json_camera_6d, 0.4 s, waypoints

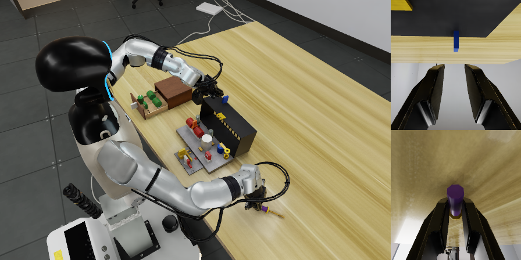R 203 245 809, 31 72 63, 36 -70 62, 13. L 86 -137 912, 61 17 77, -54 -63 56, 24. Camera 790, 0 -65 -76
{"right": {"position": [0.203, 0.245, 0.809], "rotation": [-0.882, -0.035, 0.471, 0.360, -0.695, 0.622], "gripper": 0.013}, "left": {"position": [0.086, -0.137, 0.912], "rotation": [-0.586, 0.756, 0.292, -0.535, -0.632, 0.561], "gripper": 0.024}}

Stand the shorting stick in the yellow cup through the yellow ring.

{"right": {"position": [0.196, 0.208, 0.797], "rotation": [-0.870, -0.173, 0.461, 0.425, -0.738, 0.525], "gripper": 0.000}, "left": {"position": [0.086, -0.137, 0.912], "rotation": [-0.586, 0.756, 0.292, -0.535, -0.631, 0.561], "gripper": 0.024}}
